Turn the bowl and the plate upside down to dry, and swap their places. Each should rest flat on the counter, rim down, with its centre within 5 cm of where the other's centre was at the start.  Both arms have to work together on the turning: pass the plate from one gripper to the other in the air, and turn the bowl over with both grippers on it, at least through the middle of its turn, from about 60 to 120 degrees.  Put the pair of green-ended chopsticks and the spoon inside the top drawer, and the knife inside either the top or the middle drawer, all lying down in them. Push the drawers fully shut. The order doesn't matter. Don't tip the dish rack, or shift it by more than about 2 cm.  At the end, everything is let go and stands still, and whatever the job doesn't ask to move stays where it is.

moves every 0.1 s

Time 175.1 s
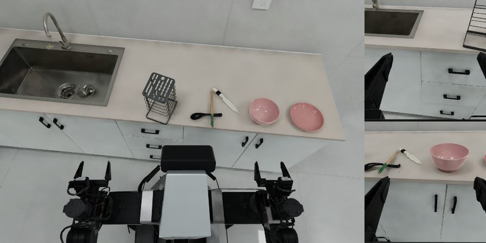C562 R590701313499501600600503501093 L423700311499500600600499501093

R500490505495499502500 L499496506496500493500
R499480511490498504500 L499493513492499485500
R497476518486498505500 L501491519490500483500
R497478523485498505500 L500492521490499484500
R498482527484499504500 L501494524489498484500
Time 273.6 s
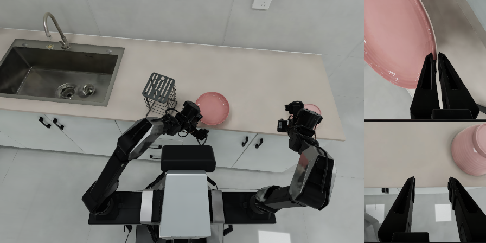C562 R618703362520565573597480491035 L527730377550568554439572466004

R470483507496488498500 L503488497511505498496
R470483507496488498500 L503489496511505498496
R468483506495487497500 L503488497513505498496
R470484506496488497500 L503488497512504498496
R469484507496488497500 L504489496511505498496
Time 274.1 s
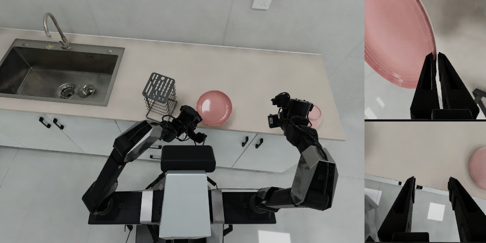C562 R604695364508570571596476513035 L528725376556556562438577486004

R467485507495486497500 L504488497512506498496
R470487507496487498500 L503488497511505498496
R470488507495488498500 L503488497511505498496
R467487507494487497500 L503487496513506498496
R469488507495488497500 L503488496511505497496
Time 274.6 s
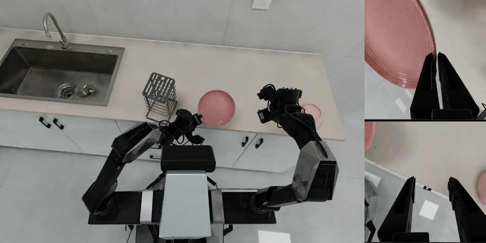C562 R588688366496575566590474535035 L529721375562542566438578508004

R469489507495488498500 L503489496511505497496
R467488507494487497500 L504488496512506498496
R470488508495488498500 L503489497511505498496
R471490508495488498500 L503490497511505498496
R473491507495489498500 L503491497510505498496
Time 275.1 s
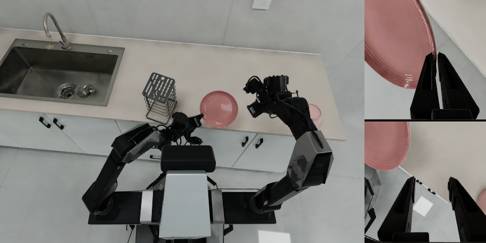C562 R575681368488581558580474554035 L530715374569528567441575529004

R474492506496490498500 L502492497509504498496
R482496505497493498500 L501494498507503498496
R485497504497494499500 L501494499506503498496
R487497504497495499500 L501494499506503499496
R487497504498495499500 L500494500505502499496
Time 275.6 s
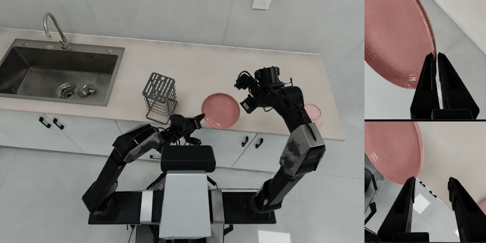C562 R567678369483583553573475563035 L531713372573519565444572541004

R489499503498496499500 L499495501504501499496
R491499503498496499500 L499496501504501498496
R491499503498496499500 L500495500504501498496
R491500503498497500500 L500496500504501499496
R491500502498496500500 L500495500504502499496
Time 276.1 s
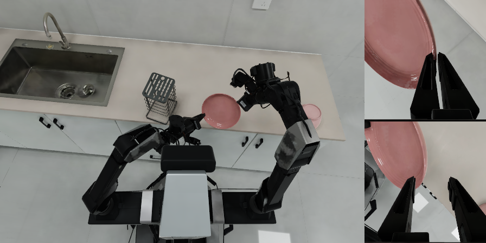C562 R563676370482585550570476567035 L531711372575515564446569547004

R494501502498497499500 L500496500503501499496
R496501502 L498498502
R498502502 L499498501
R498502501 L499498501
R499503501 L499498502
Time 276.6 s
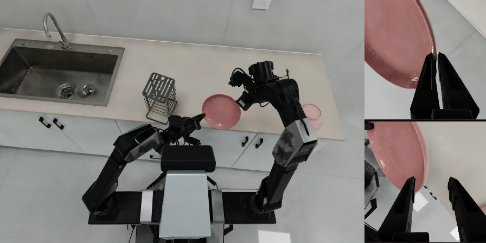C562 R562676370481585549568476569035 L531711372576514564446569549004

R499503501 L499498501
R499502501 L499498501
L499497502
R499502501 L499497502
R499502501 L499498501
R499502501 L499498501
R499502501 L499498501
R499502501 L499498501
R499502501 L499498501
R499502501 L499498501
R498513502501502498485 L499497501
R497521504502504497485 L499497501
R497521500500503497492 L499497501
R498514500501502498500 L499497501
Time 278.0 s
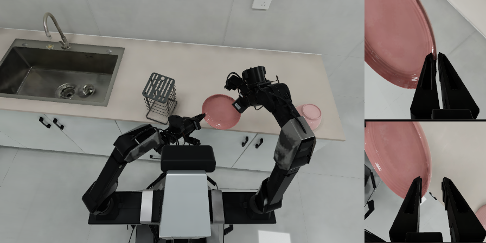C562 R561683372486585550570473566021 L531711372576514564446569549004

R499511502 L499497501
R499510502501502499500 L500498501
R499508502 L500498501
R498507502
R499506503
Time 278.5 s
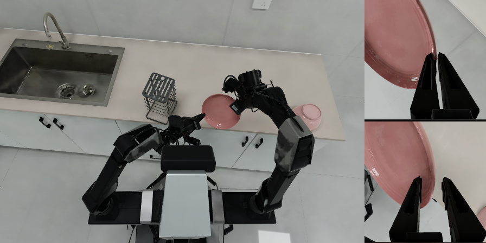C562 R560688373488585551571471565021 L531711372576513564446569549004

R499506504
R499506504
R500505503
R500503502500501500479
R500502501500500500479
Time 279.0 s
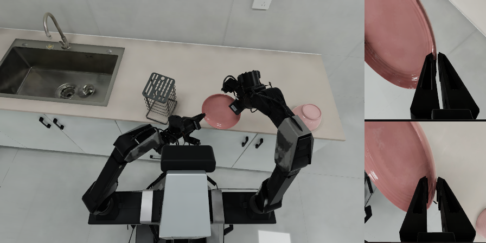C562 R560689374488584552571471564008 L531711372576513564446569549004

R501502501500500500492
R500502501499500500494
R500501500499500499494
R500502500499500499494
R500502500
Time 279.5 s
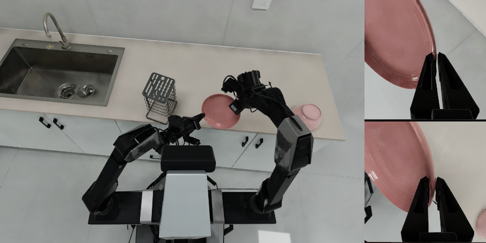C562 R560689374488585552571471564007 L531711372575513564446569549004

R501502500
R501502500
R501503500
R501503500
R500502500
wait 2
R501502501
R501502501
R501502500
R501502500
R500503500
R501503500 L500500500500500500518
R501502500 L500500500500500500518
L499500500500500500513
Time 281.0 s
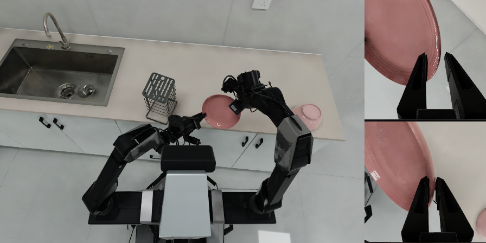C562 R560689374488585552571471564007 L531710372575512564447569549020

L499503500
L499504500
L500504500
L500504500
L490503492
L480501484
L472500478499500501539
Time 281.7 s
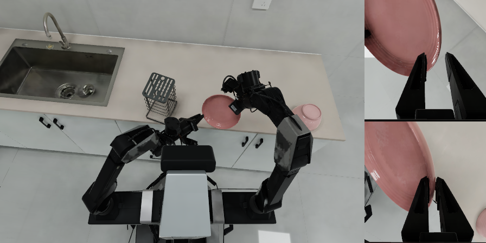C562 R560689374488585551571471564006 L527709368576511565447569550028

L470499476499500501539
L477501482498500501524
R510502507504498496495 L477501482498500501505
R521504515507497492495 L473500479
R528505517507498491495 L469500476
